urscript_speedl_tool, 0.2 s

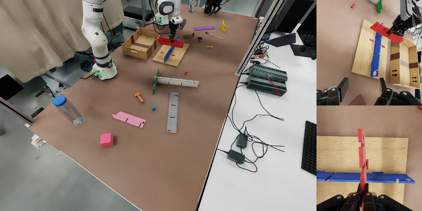R 109 696 1209, -1 100 0, -36 0 -93, 7. L 424 554 1412, -64 71 -30, -77 -61 20, 60. Camera 858, -2 81 59, 100 2 0

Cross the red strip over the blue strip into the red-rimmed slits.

speedl(in_tool([0.001, 0.000, 0.037, -0.01, -0.01, 0.01]), a=5) # right
rq_move(255) # right
speedl(in_tool([0.000, 0.000, 0.000, 0.00, 0.00, 0.00]), a=5) # left
rq_move(83) # left
